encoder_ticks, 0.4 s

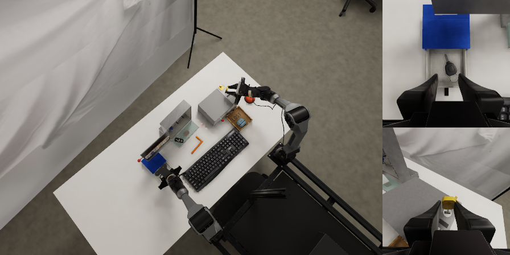R joints -28 110 -62 -84 -36 48, 488 -322 154, 80 36 -48, 48 -86 15, 25. L joints -6 102 -53 6 24 -12, 374 281 56, 37 2 -93, 3 -100 -1, 42. Camera 189 252 1434, 21 -19 -96, -68 -73 -1
1729,3296,1341,1091,1635,2598,25,1985,3206,1449,2122,2318,1917,42

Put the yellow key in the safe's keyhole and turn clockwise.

1733,3305,1343,1100,1642,2584,15,1985,3206,1449,2122,2318,1917,43
